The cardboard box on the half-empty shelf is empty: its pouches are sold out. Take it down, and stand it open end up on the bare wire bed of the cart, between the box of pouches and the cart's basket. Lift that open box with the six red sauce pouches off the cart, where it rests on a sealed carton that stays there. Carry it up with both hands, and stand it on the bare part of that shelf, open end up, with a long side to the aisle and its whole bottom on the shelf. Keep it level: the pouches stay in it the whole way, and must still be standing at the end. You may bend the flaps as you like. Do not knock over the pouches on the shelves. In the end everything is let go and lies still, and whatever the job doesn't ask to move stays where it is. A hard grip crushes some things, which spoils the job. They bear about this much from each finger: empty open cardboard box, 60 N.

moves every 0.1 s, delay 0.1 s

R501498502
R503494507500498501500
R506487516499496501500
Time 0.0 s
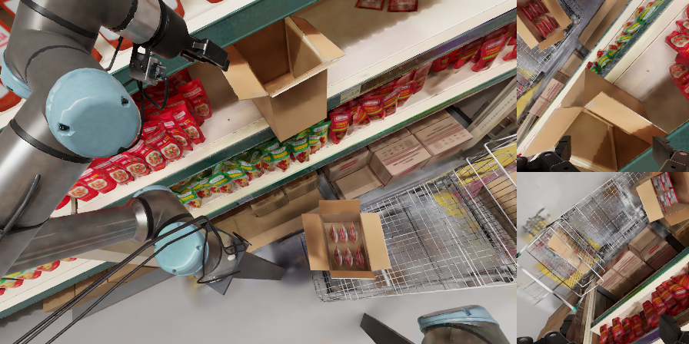C562 R629586267523588542411502545088 L455589362521589541413498549087

R509479528499493502500
R512472543498490503500
R515467558497487504500
R516465576496485504500
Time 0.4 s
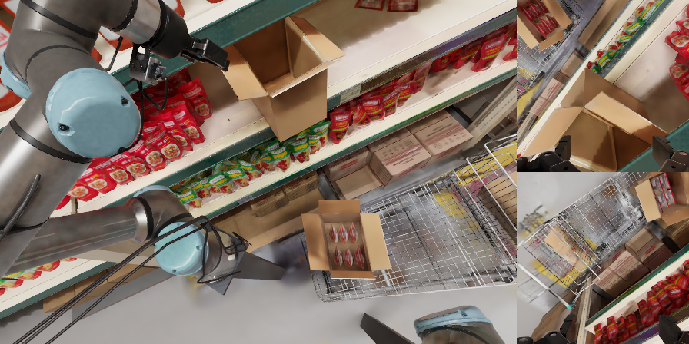C562 R631581274519589542408501540088 L455589362521589541413498549087

R515466594495483504500
R511471613495481504500
R503479632494479504500
R499488606495483503500
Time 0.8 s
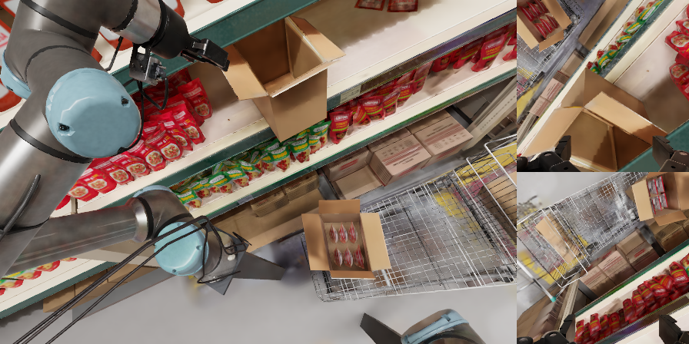C562 R635573297510591541403499526088 L455589362521589541413498549087

R489497619495482503500
R475509632494481503500
R476510607495485502500
R460521624494483502500
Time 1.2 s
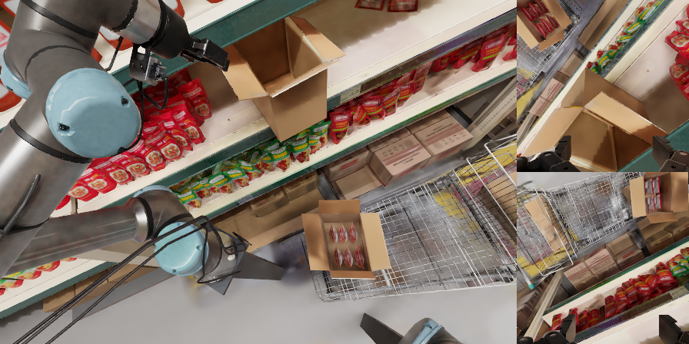C562 R632572326501593537401497511088 L455589362521589541413498549087

R442533636494482502500
R449530610495485502500
R428542622494483501500
R443534589496488501500
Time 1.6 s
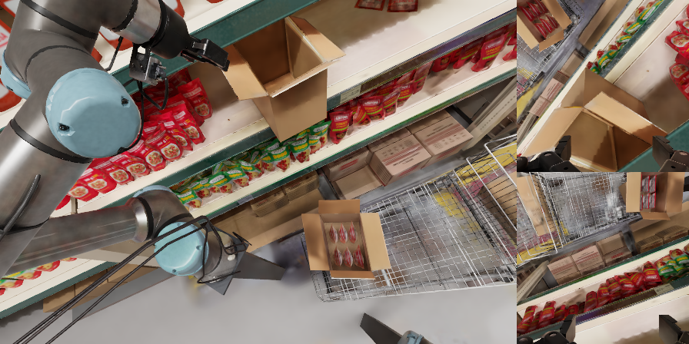C562 R621578355495594533400496498088 L455589362521589541413498549087

R422547601495485500500
R438537574496489500500
R414551587495486500500
R432541564496490500500
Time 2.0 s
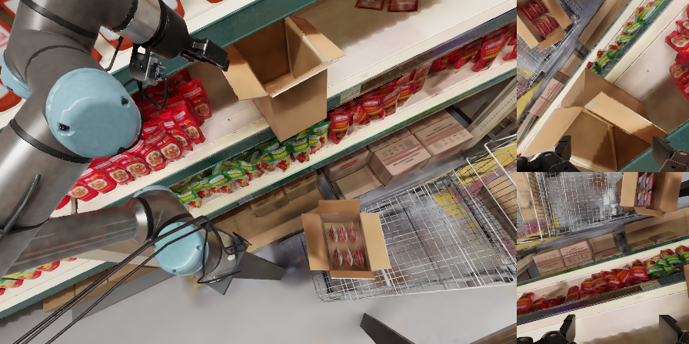C562 R602589379491596528401495485088 L455589362521589541413498549087

R408555574496487500500
R428544555497490500500
R406557562496488499500
R389567562496487499500
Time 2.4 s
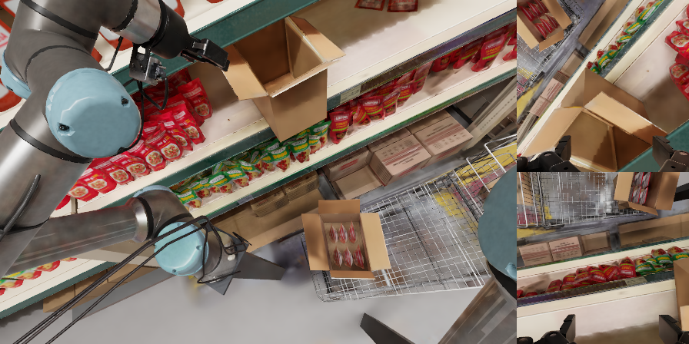C562 R585599393489596525403495477088 L455589362521589541413498549087

R408556549496489499500
R397562545496489499500
R396563538496489499500
R397564532497489498500
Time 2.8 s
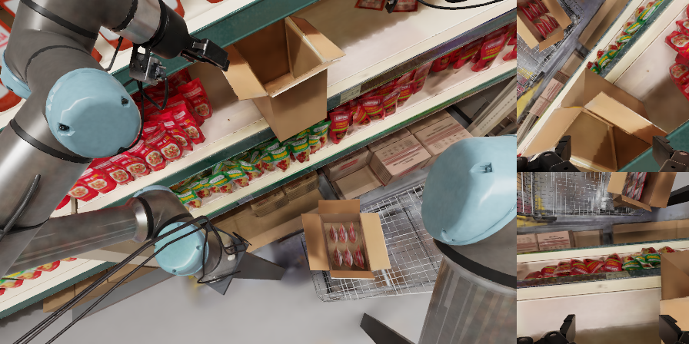C562 R561614405487597521405495468088 L455589362521589541413498549087

R406558525497490498500
R427546517498492499500
R452531510499495499500
R472519505
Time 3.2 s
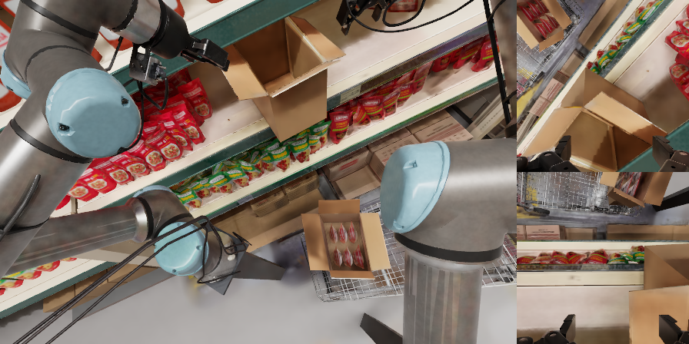C562 R540627411487598518408495461088 L455589362521589541413498549087

R485510503
R493505501
R496503501
R498502501
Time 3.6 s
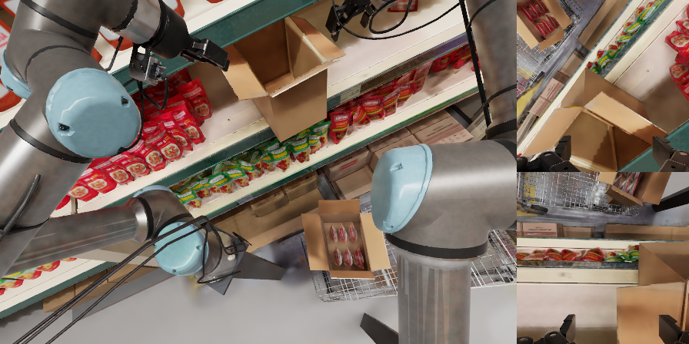C562 R536629412487598517409495460088 L455589362521589541413498549087

R499502500
hold
hold
hold
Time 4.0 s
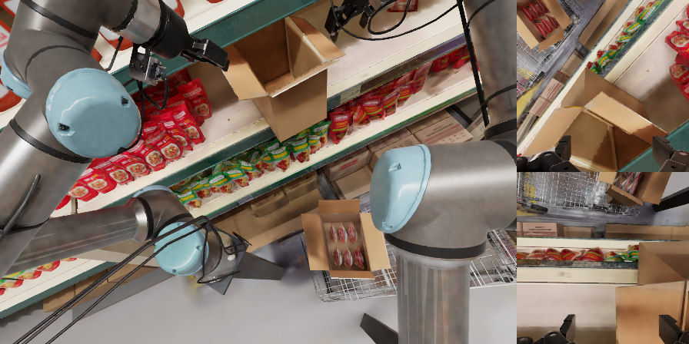C562 R536629412487598517409495460088 L455589362521589541413498549087

hold
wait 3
R500498500
R500498500
R494499499500500500484
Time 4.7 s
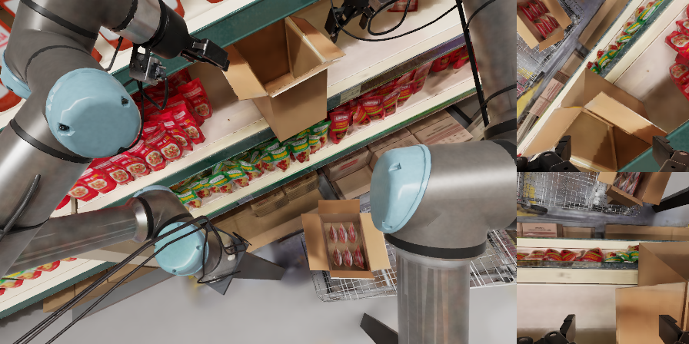C562 R536630412487598517409495460088 L455589362521589541413498549087

R489500498500500499484
R483501496501500498484
R479502495
R477503495501500497500
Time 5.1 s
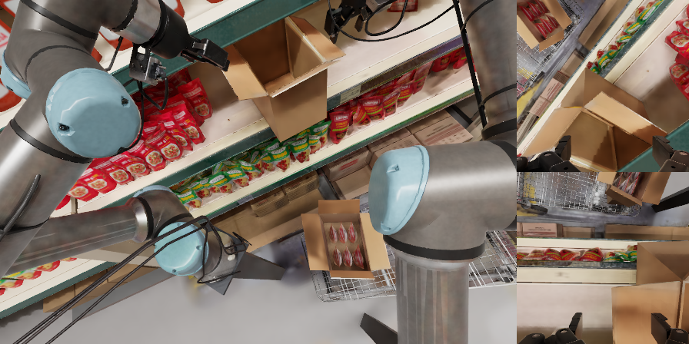C562 R533630411488598518408496460071 L455589362521589541413498549087

R476503495501500497500
R476503495501500497500
R477503495501500497500
R477504495501500497493
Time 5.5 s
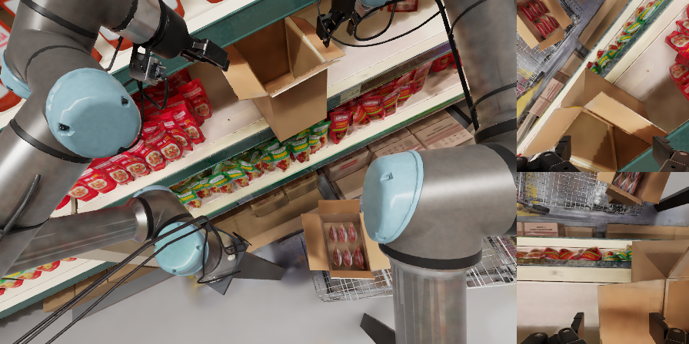C562 R528630410491598518408499460071 L455589362521589541413498549087

R477505495501500497493
R479505495501500498493
R479507495501500498487
R480509495501500498493
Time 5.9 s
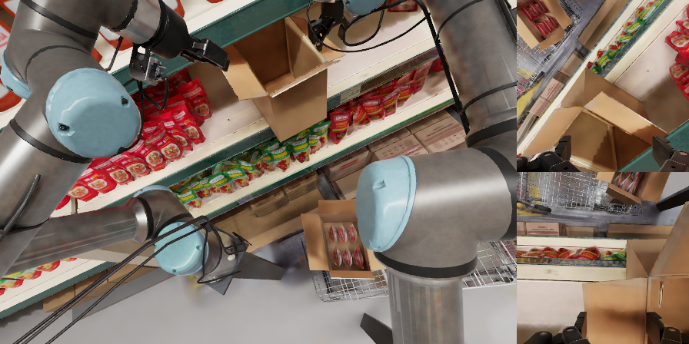C562 R522631408493598519408501460065 L455589362521589541413498549087

R480511495501500498488
R481513496501500499488
R485511497500500499493
R487513497500500499483
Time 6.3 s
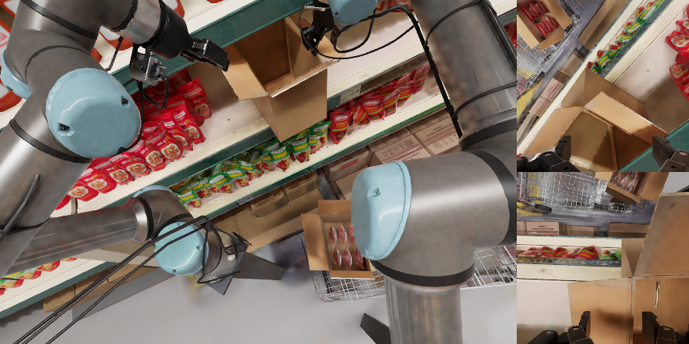C562 R518634408494598520408503460054 L455589362521589541413498549087

R489513498500500499488
R490514498500500500489
R490514498500500500489
R491513498
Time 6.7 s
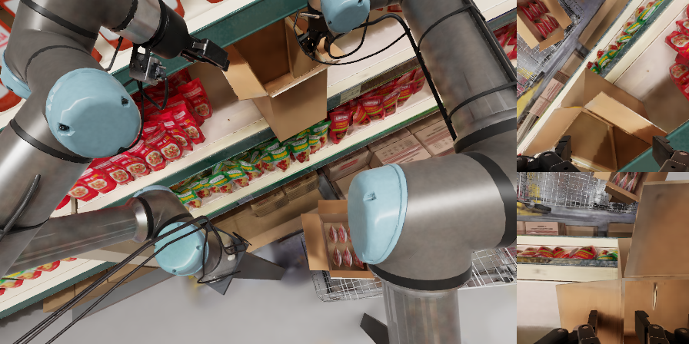C562 R516637407494598520408503460042 L455589362521589541413498549087

R492513499500500500490
R494512500500500500490
R496510500500500500490
R498508500
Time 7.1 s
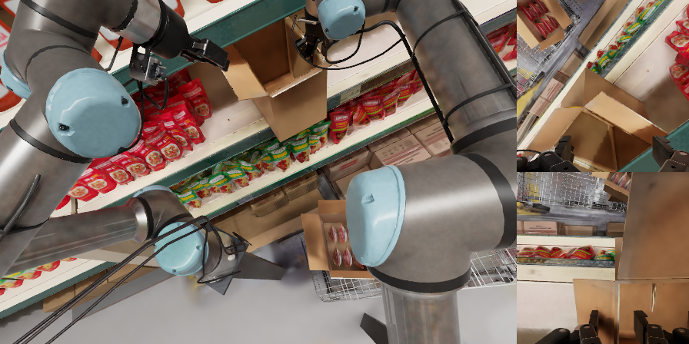C562 R514639407494598520408503460033 L455589362521589541413498549087

R499506500500500500466
R499504500500500500468
R499503500500500500468
R499502500500500500468
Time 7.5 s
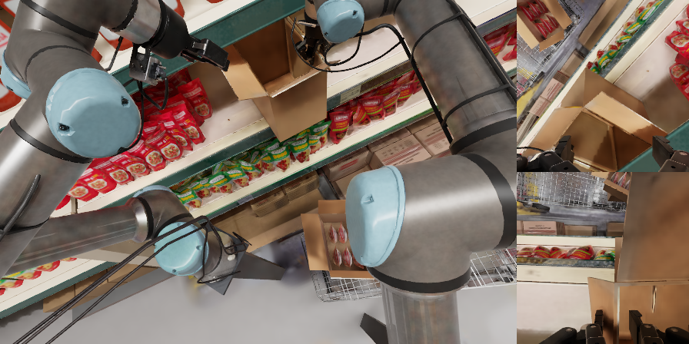C562 R514640407494598520408503460017 L455589362521589541413498549087

R499501500500500500483
R500498500500500500493
R501494499500500500493
R502489499500500500493
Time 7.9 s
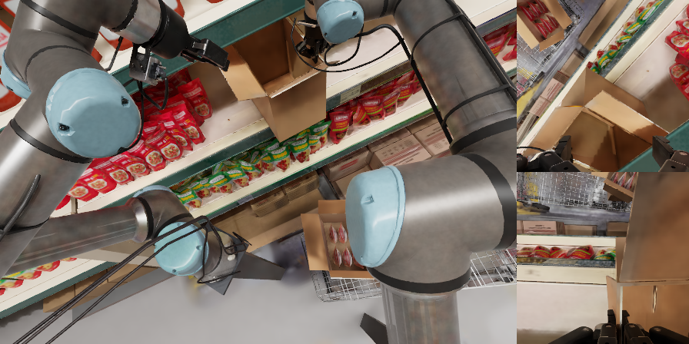C562 R514640407494598520408503460006 L455589362521589541413498549087

R504483498
R505481498
R504484499
R504488500
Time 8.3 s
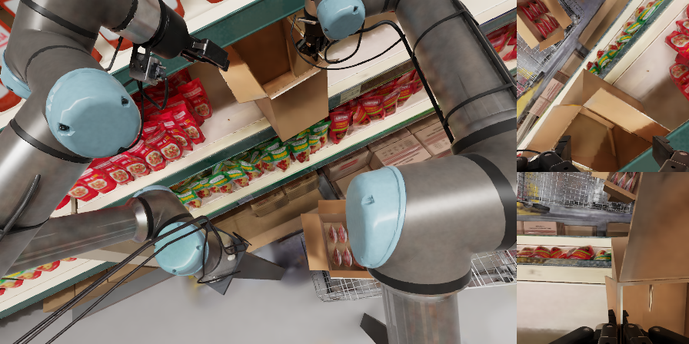C562 R515637406494598520408503460005 L455589362521589541413498549087

R503492500
R502495500
R502496500
R502497501
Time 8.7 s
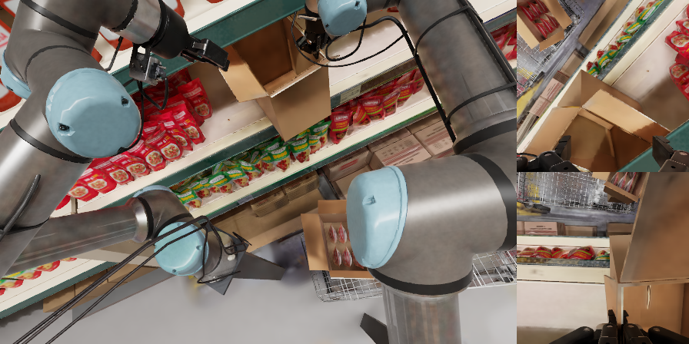C562 R515636406494598520408503460005 L455589362521589541413498549087

R502498501
R501498501
R501499501
hold
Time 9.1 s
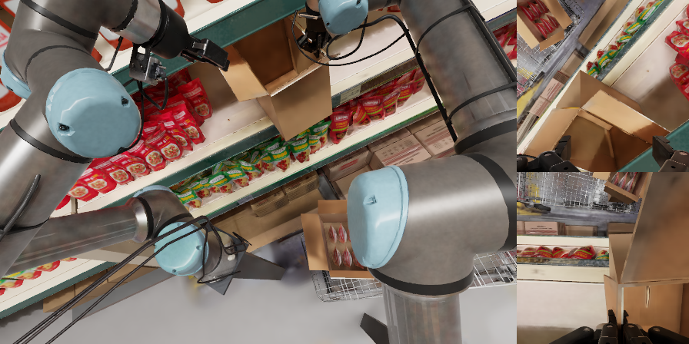C562 R515635406494598520408503460005 L455589362521589541413498549087

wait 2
R499502500
R499502499
R499502499
R499502499
R500502499
hold
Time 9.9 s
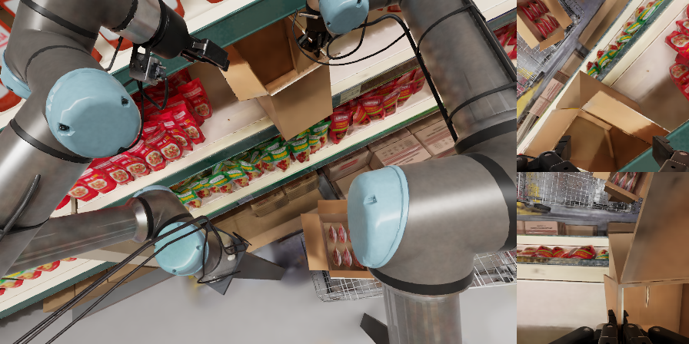C562 R515635406494598520408503460005 L455589362521589541413498549087

hold
hold
R500498500
R500497500
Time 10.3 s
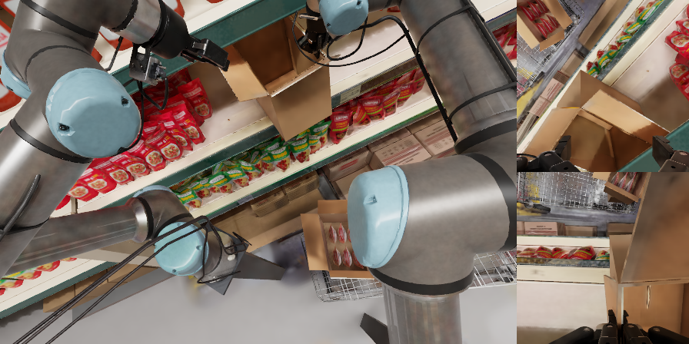C562 R515636406494598520408503460005 L455589362521589541413498549087

R500497501
R500498501
hold
hold
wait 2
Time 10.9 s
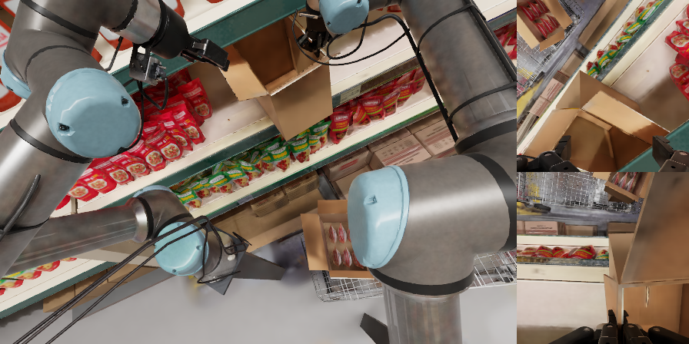C562 R515635406494598521408503460005 L455589362521589541413498549087

R500502500
R500502500
R500502500
R512503501
R545503503498501501495
R594503504498503502495
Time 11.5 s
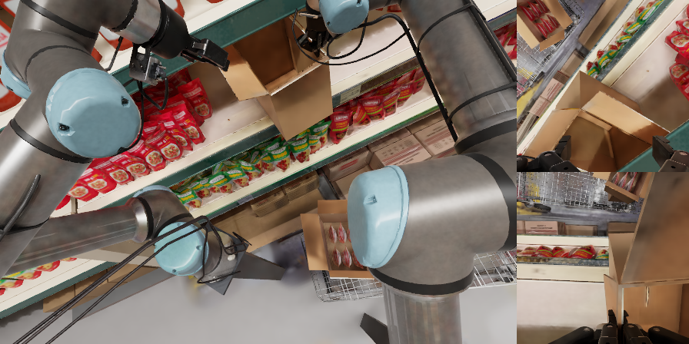C562 R517635407494598520408503460005 L455589362521589541413498549087

R651502501497506503495
R633499499498505503495
R601498497499504502495
R628499487500505504495
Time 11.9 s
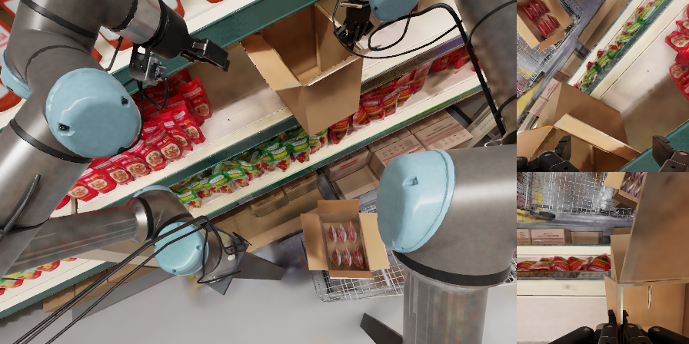C562 R547637407493598518407500464005 L455589362521589541413498549087

R668499472500507505495
R648499474500506505495
R613498477500505503495
R633499462501505504495
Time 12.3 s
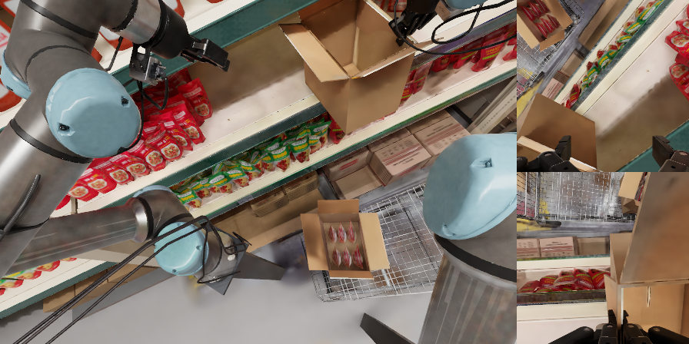C562 R583638402490598518405496468005 L455589362521589541413498549087

R600499469501504503495
R637500448502506504495
R607499457502505504495
R629500439503506504495
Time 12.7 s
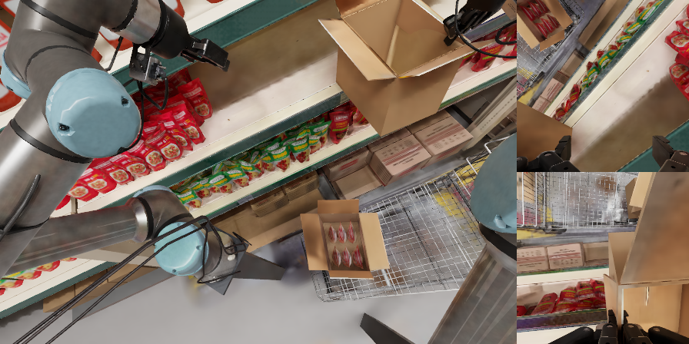C562 R611638392488597519404493472005 L455589362521589541413498549087

R597499452502505503495
R607500440503506504495
R601500437503506503495
R587500443503505503495
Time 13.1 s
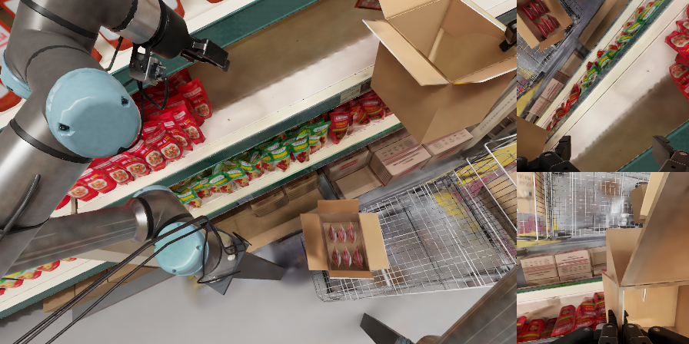C562 R634639381486597521403491476005 L455589362521589541413498549087

R562499457503504502495
R538498473502502501495
R520497485
R509497493
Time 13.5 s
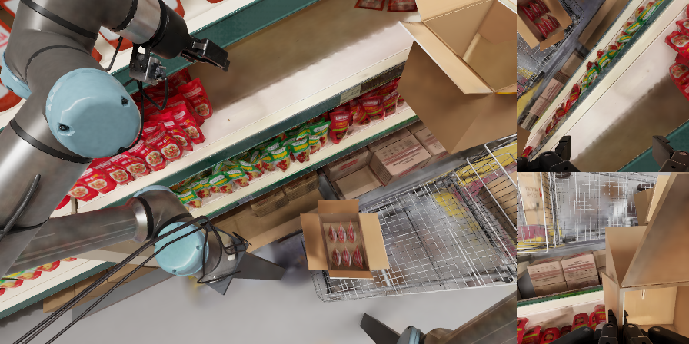C562 R648640371485596523403490479005 L455589362521589541413498549087

R504497496
R502496498
R501497499
R501497500
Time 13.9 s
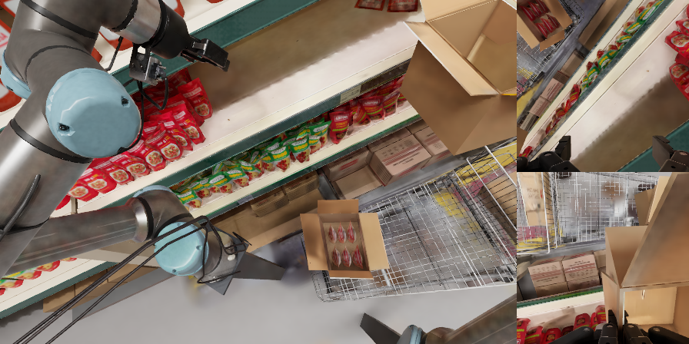C562 R649639370485596523403490479005 L455589362521589541413498549087

hold
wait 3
R503506501
R514523504
R530549507
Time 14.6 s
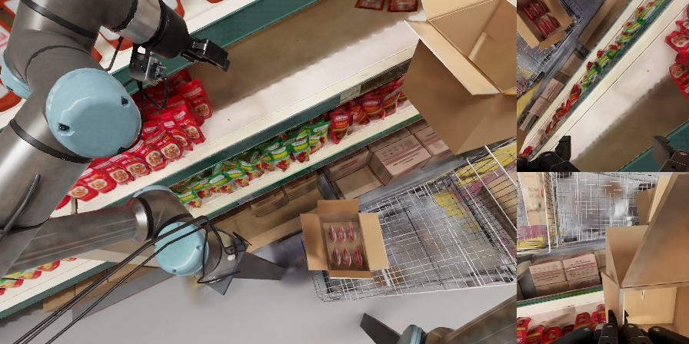C562 R651640370485596524403490479005 L455589362521589541413498549087

R550583510501500499495
R569618509
R558602506
R568628501502501499495
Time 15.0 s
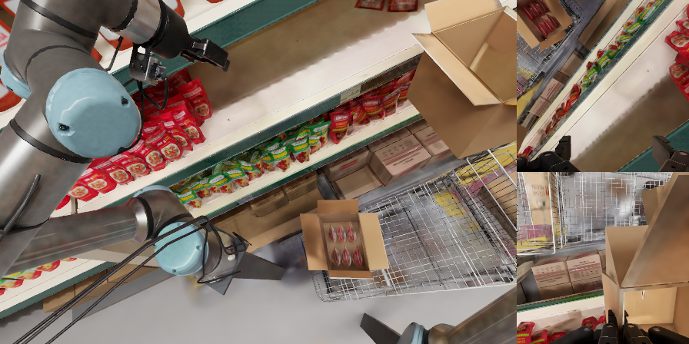C562 R662659373486596524403491479005 L455589362521589541413498549087

R550598498
R562630491
R546603490
R557640479501501499495
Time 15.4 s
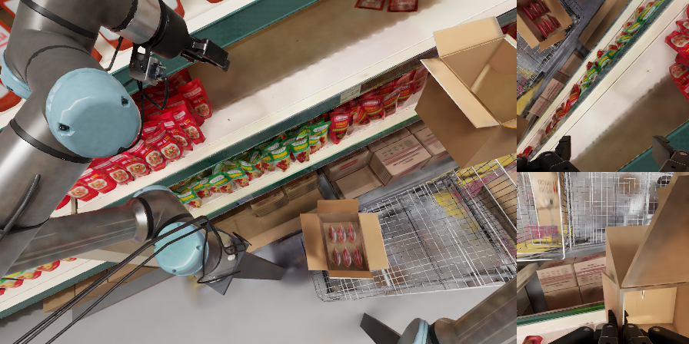C562 R678688372487596526402492479005 L455589362521589541413498549087

R543609482
R550648468501501498495
R537617473
R541654456501500498495
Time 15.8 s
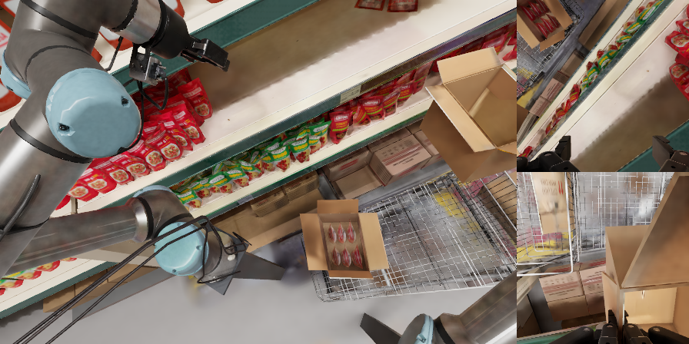C562 R688715367488596527402494480005 L455589362521589541413498549087

R529620463
R529656445502500498495
R519621455
R514653436502501498495
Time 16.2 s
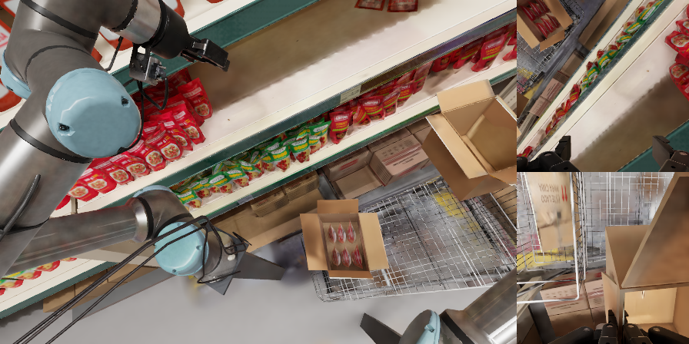C562 R697751356490595528402496480005 L455589362521589541413498549087

R508618448
R499647429
R496613443
R485638426501501498495
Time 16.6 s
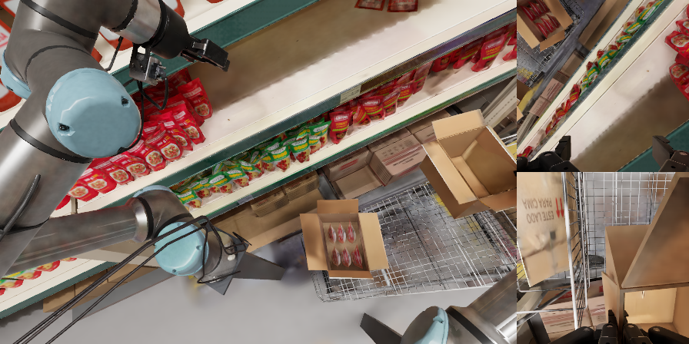C562 R699779343491595529402497480005 L455589362521589541413498549087

R486604442
R474624426
R476594443
R464609429501501498495
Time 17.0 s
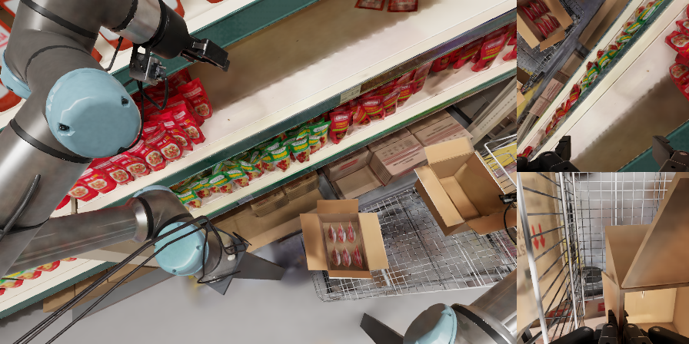C562 R695809326493595530402499481005 L455589362521589541413498549087

R470582446
R459592435
R450595431501500498495
R457576443
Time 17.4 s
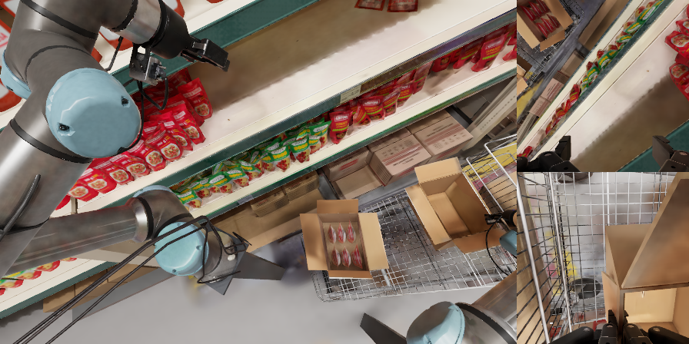C562 R686831311495595531402501482005 L455589362521589541413498549087

R454572444
R457561451
R463548460
R473534472
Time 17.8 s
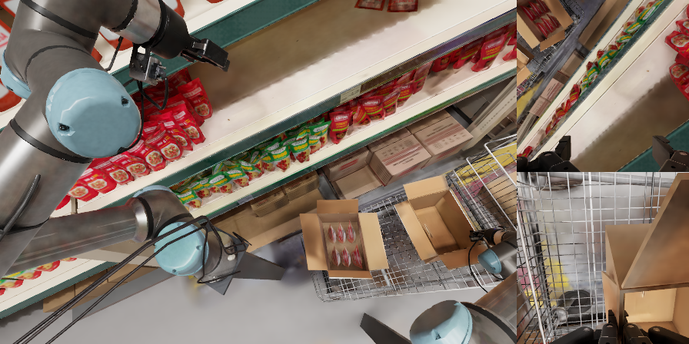C562 R678845301496595532402502481005 L455589362521589541413498549087

R482521483
R489512490
R493507494
R495505496
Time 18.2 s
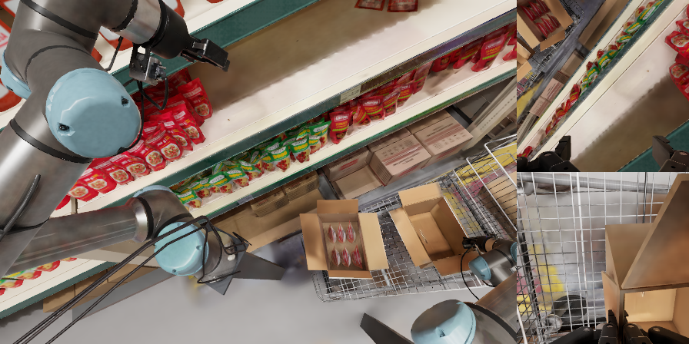C562 R674849297496595532402502481005 L455589362521589541413498549087

R496503498
R497502499
hold
hold
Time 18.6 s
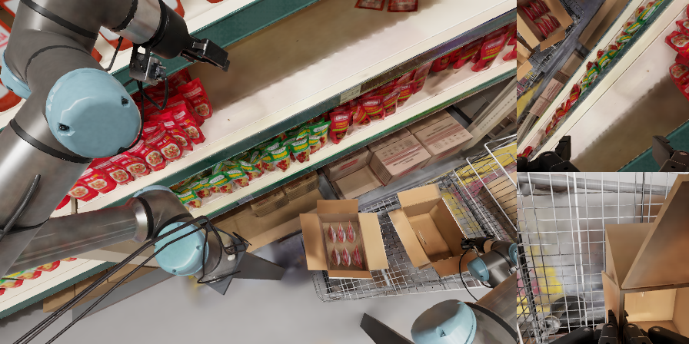C562 R673850296496595532402502481005 L455589362521589541413498549087

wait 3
R501505500501501500495
R501511499
R501517498502501500495
R500521497503501500495
R500523496503500501495
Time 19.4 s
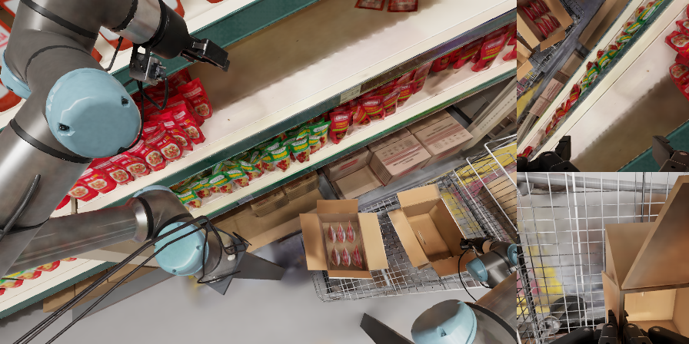C562 R673853296496594533402502482005 L455589362521589541413498549087

R500518497
R500515497
R500512498
R500510499
